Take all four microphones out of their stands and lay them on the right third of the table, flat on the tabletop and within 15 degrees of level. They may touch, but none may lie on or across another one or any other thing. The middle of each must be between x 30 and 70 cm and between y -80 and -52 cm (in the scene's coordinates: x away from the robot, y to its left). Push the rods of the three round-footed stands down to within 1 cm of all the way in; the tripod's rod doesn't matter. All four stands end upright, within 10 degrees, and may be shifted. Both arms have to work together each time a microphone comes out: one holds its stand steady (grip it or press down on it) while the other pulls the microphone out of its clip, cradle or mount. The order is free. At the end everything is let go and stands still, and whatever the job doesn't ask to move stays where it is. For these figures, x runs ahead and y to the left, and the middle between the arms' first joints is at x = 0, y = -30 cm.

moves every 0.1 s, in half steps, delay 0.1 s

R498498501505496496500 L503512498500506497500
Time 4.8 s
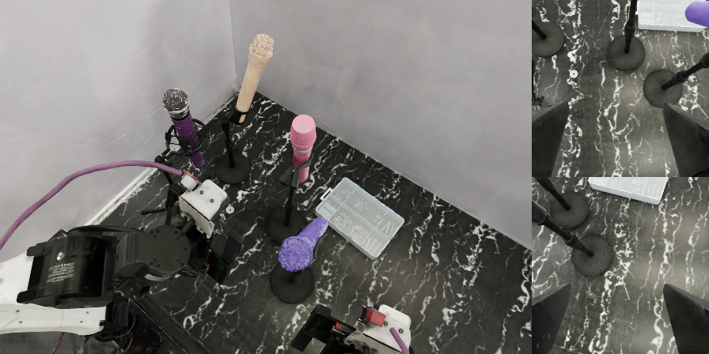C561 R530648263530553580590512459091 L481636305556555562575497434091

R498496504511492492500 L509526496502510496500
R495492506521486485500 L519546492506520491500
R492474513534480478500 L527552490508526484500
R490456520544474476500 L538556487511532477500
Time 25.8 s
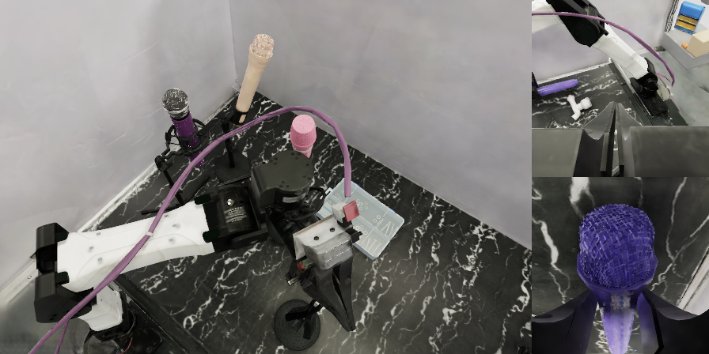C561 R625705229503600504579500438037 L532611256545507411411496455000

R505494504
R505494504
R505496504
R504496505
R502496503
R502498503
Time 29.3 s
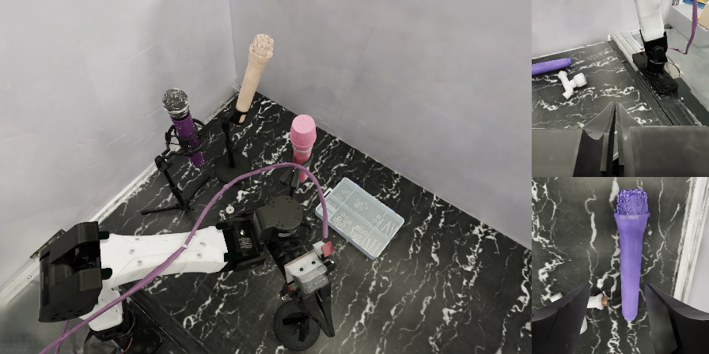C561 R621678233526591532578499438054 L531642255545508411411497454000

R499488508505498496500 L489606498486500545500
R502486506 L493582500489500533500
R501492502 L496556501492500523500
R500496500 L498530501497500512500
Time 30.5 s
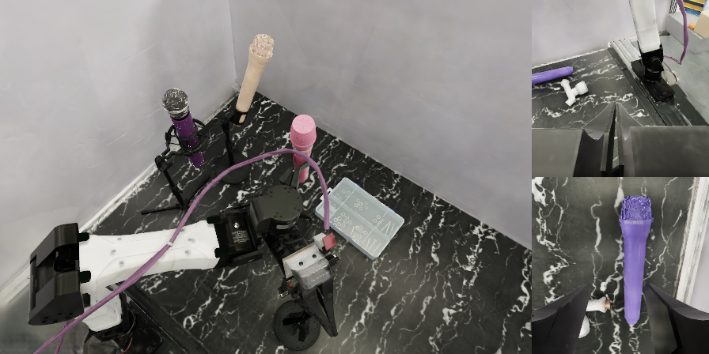C561 R621677235527590535579500438054 L530631255545508411411498454000

L470468581499470506500
L466490589500462507500
L465516587499460508500
L471536576499462508500
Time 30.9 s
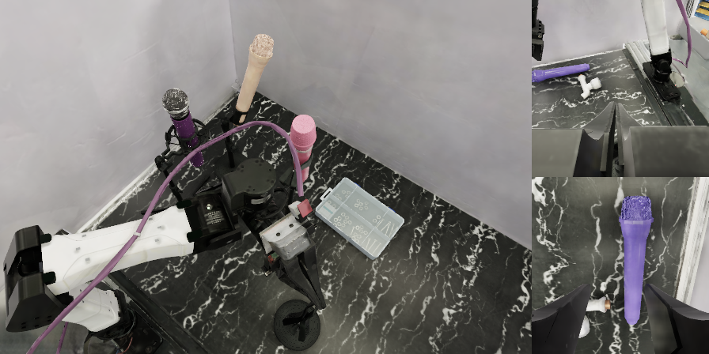C561 R621677235527590535579500438054 L525624266557508418418499443000

L474560576499462508514
L480572574500460507508
L480576574502460506508
L480576574504460502509
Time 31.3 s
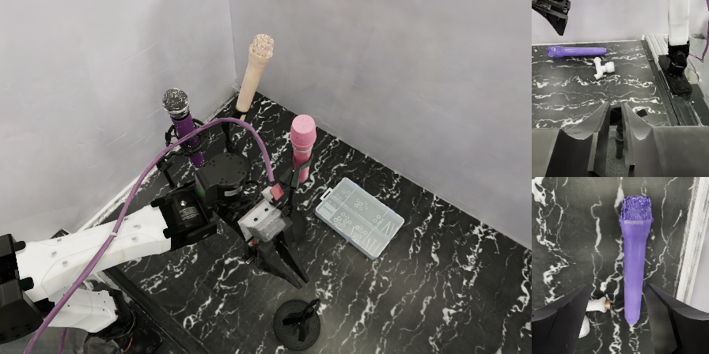C561 R621677235527590535579500438054 L520631276570510429430494429009

L481572573506460498511
L480578571508460497509
L488558558508470494500
L489556557508470494513
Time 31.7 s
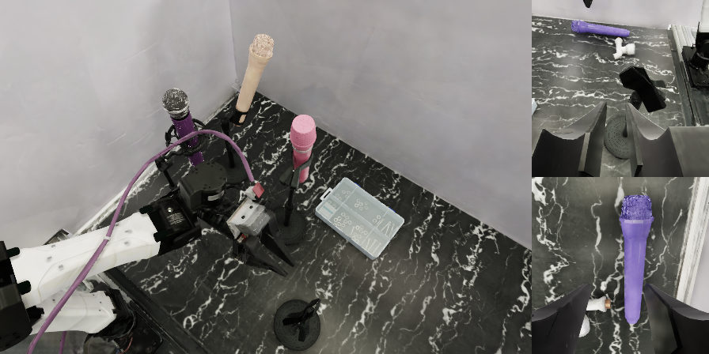C561 R621677235527590534579500438054 L515643285581513443444491418018

L488558558510470493512
L481574563509466496509
L485558555509472496500
L487556557511472495513
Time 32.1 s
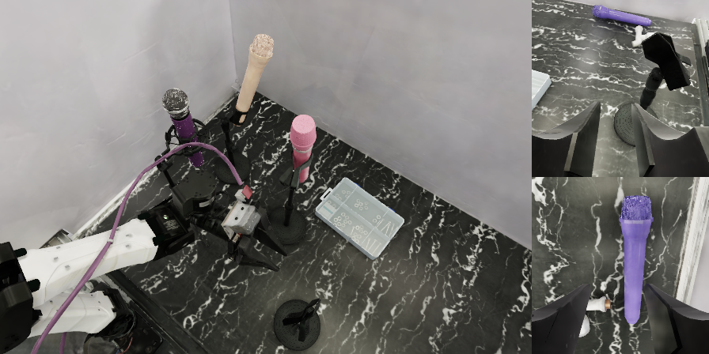C561 R621677235527590535579500438054 L513653292588515454455491411030

L488556558513470493513
L483576565509466496509
L485564555508472497500
L489564560508472497510
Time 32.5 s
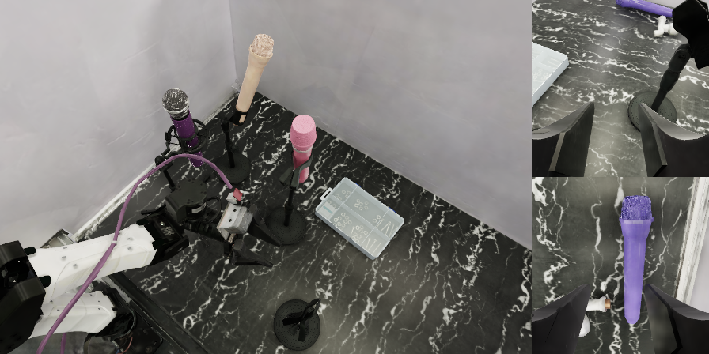C561 R621677235527590535579500438054 L510661298593516466466492406042

L490564564509470496510
L487578571509466499508
L488566558507472500500
L493558565509472499500
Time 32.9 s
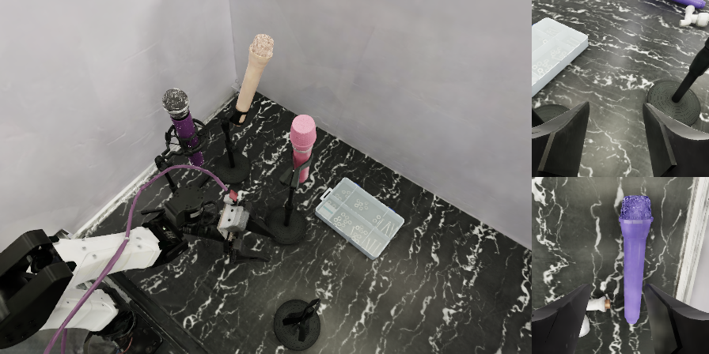C561 R621677235527590534579500438054 L508672306596518477479492403052

L496552570512470496500
L494566581510466497500
L493558565509472499500
L498546566509474499500
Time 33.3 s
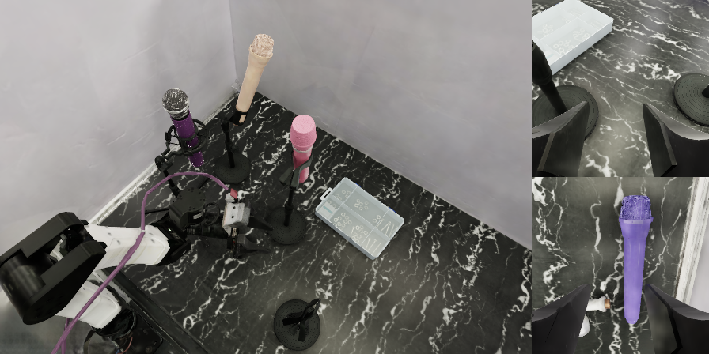C561 R621677234527590534579500438054 L508681314597520489491492401052

L503530565512476496500
L505532565512476496500
L505530565510478497500
L507514561513480493500
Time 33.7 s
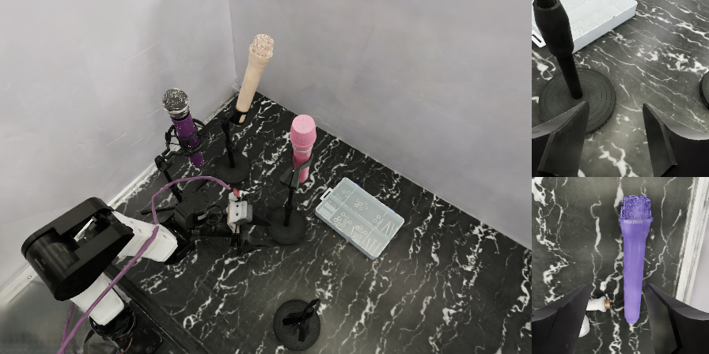C561 R621677234527590534579500438054 L508689320597522498500492400052

L509500557514484492500
L509496550514486492500
L507498544511488495500
L506500543511488495500
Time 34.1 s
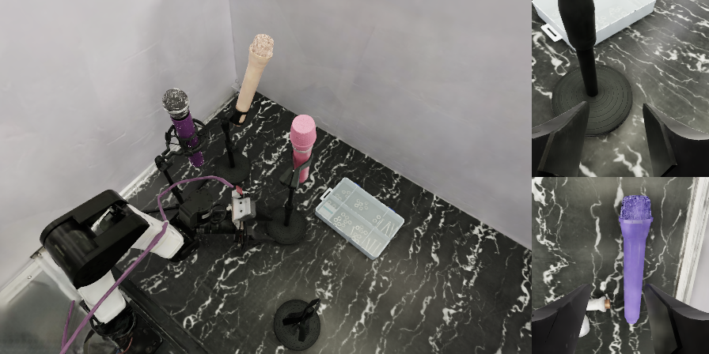C561 R621677234527590534579500438054 L509692325597522504505493400052

L507504540509488496500
L505506538509488496500
L504504536509490496500
L504498529509492496500
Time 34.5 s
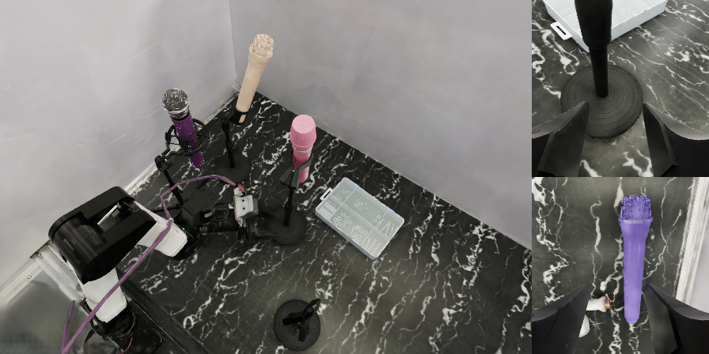C561 R621677234527590534579500438054 L510693328597523508509494401052

L502494526508494494500
L501492522508496494500
L500492520508496494500
L500494520508496494500
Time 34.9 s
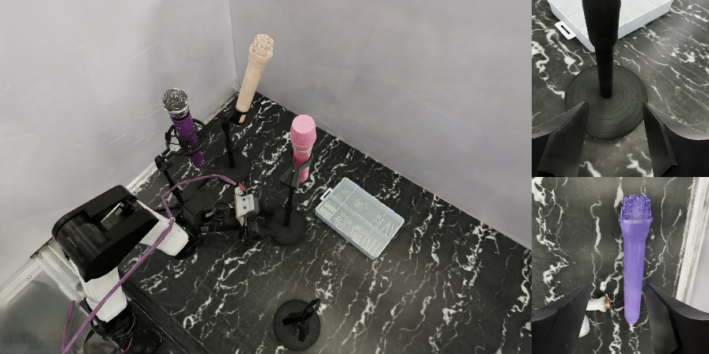C561 R621677234527590534579500438054 L510694329597523509511494401052

L500494520506496495500
L498494518506496495500
L499494513505498496500
L500494507
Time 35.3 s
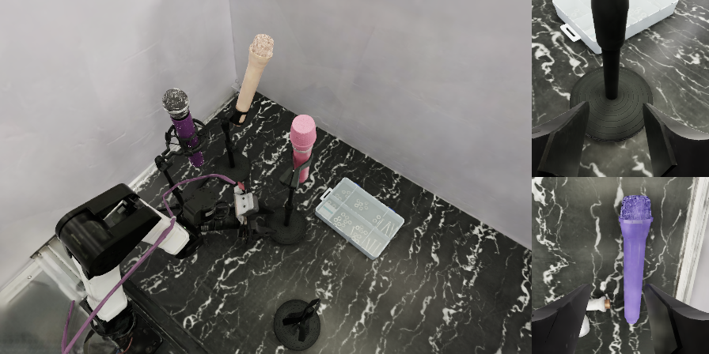C561 R621677234527590534579500438054 L510693331597521511512496401052

hold
hold
hold
hold
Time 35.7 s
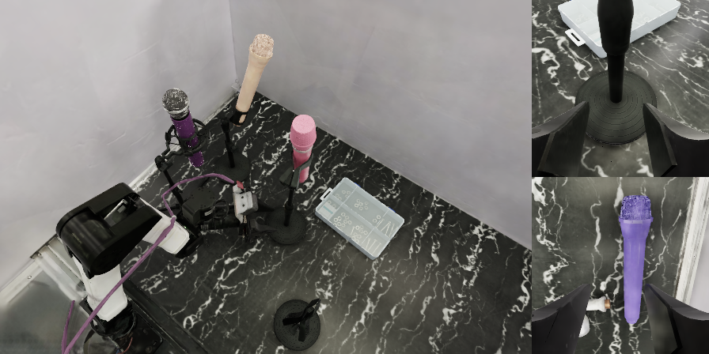C561 R621677234527590534579500438054 L510692332597520511512498401052

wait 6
R486492508506498498500 L514504502
R472486516509496496500 L531504505
R448474528517490493500 L546506506
R429462539523486491500 L555510505
R440466536524488492500 L545512494
R440464543527490493500 L537514493495498504500
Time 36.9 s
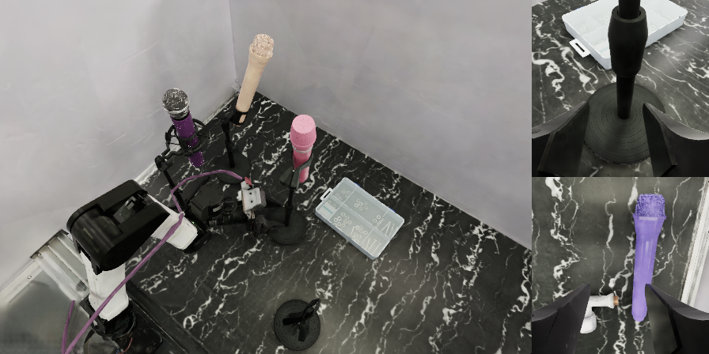C561 R614673237529587539582499442054 L516692334598518512512499401052

R438470545528490494500 L528514494495498504500
R433478544526488496500 L528512497495498504500
R426470548528486494500 L525510494495498504500
R424462552531486492500 L520508493495498504500
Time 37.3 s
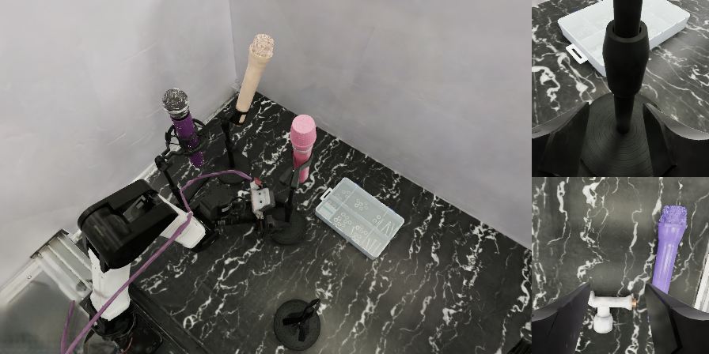C561 R607669241530582548584500446054 L520693335598519512512500401052

R431464548531488495500 L516508491495500504500
R429466549531488495500 L511508492494500502460
R430466550531486495500 L509508491494500502460
R432472549529488496500 L506508488494500502460
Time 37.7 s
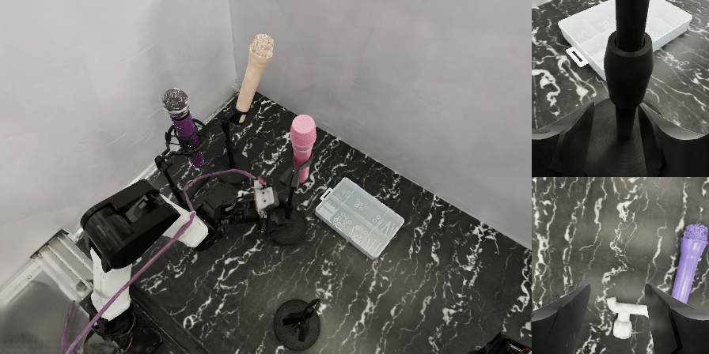C561 R595661248530573561589502454054 L522693335597519512512499401028

R428470550531486495505 L504508492497498502486
R428466550533486494505 L504506492497498502488
R432468546530488493500 L504508492497498502488
R432464549530488493500 L504506492497500502488
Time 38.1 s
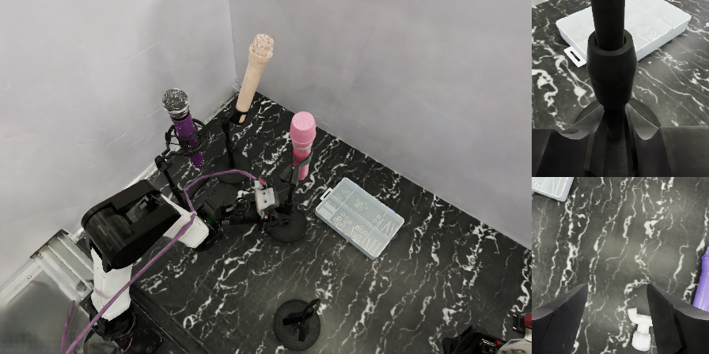C561 R585657253528565570592503460059 L522693335597519512512499401014

R435464550530488493500 L503506493
R441470545528490494500 L501508494
R440470543527492493505 L500492493
R440466546529492492505 L499478491
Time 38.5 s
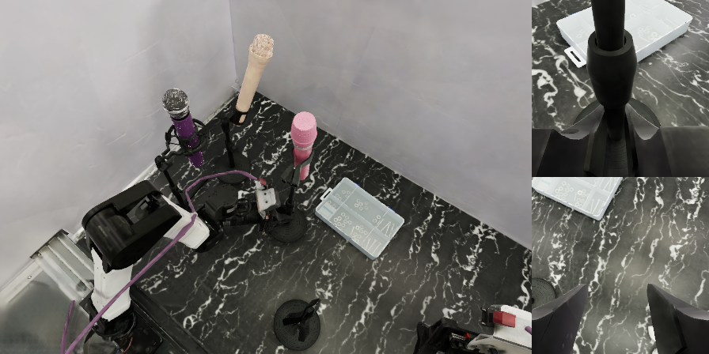C561 R571650260522554582596504471059 L523693335597519513513499401014

R443466544529494492500 L497470490
R441464545529492492500 L492462469497508502490
R444464545529494492500 L487456448499514498490
R446464544529494492500 L486452436500516497490
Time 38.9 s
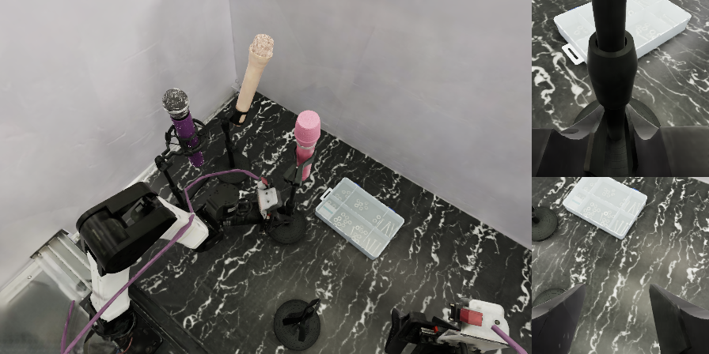C561 R561645265518544588598503478063 L522693334597522513514497401014

R446466544529494492506 L488452415503522493490
R447464543530494493506 L497452404506526491490
R447462543530494493505 L500454398506528488490
R442460547531494492500 L509454400508530487490
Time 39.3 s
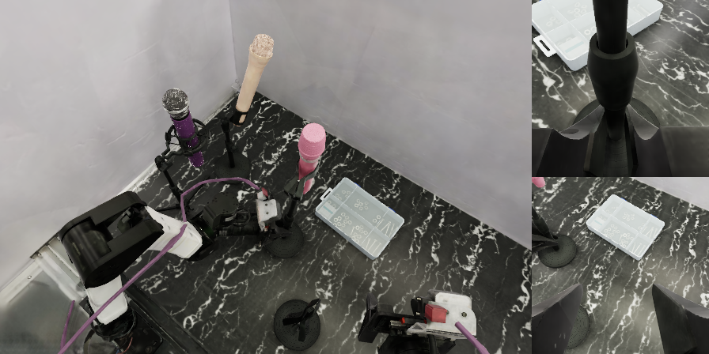C561 R550639272512533594599500487069 L521693322596527505507494400014

R439460549531494492500 L514454406508528484490
R444464548529494492500 L516452419508526484490
R444470553529494492500 L515458435507522483490
R445474557527494490500 L511464450505516484490
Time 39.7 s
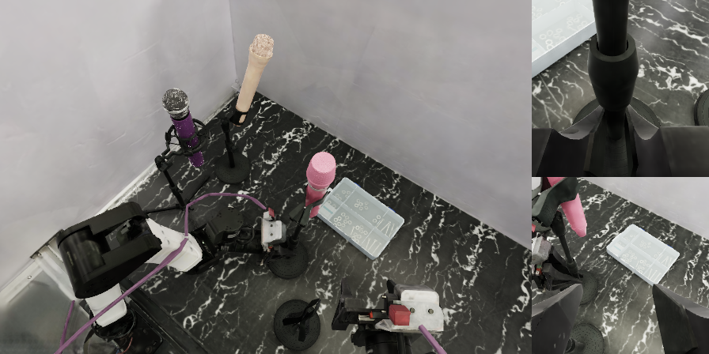C561 R538632278506519598600498494069 L524693309596527495496495400014

R447476556525494490500 L509466464505514484490
R452478552525494490500 L507474475505510484490
R461476545523496491500 L504480485505508484490
R471472541523498491500 L503486490505506484490
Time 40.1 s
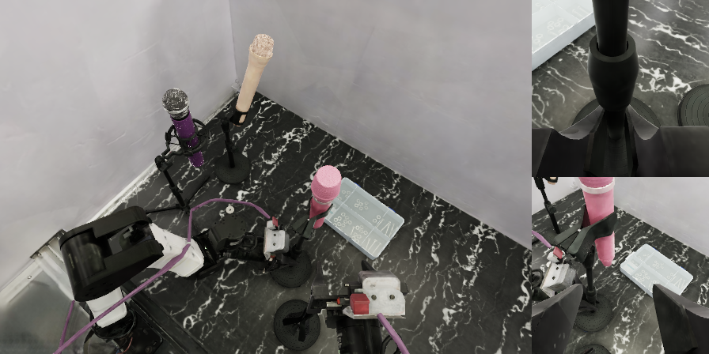C561 R529630284501511599600494500069 L525693304596527491492495400014

R474472536520498493500 L500488493505506486490
R480474530518500494500 L497490492503506488490
R484472526516500495500 L496494491503504490490
R488470524518500497500 L494498492501504492490
